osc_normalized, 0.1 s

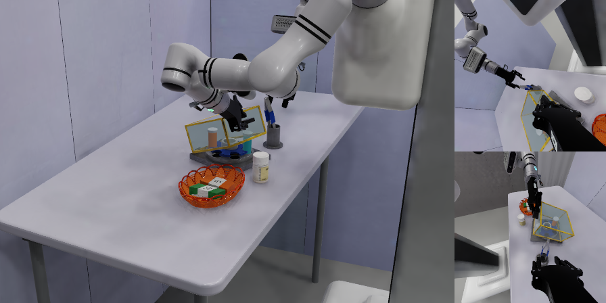R 265 -174 124, 11 52 -85, 97 -25 -3, 43. L 294 20 129, -12 -81 -57, -37 57 -73, 23. Camera -151 1232 592, 34 -85 -39, -93 -37 1

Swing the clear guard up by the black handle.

[0.037, 0.040, 0.042, -0.091, -0.021, 0.036, -0.39, 0.040, -0.017, 0.039, -0.003, 0.004, 0.030, 0.33]
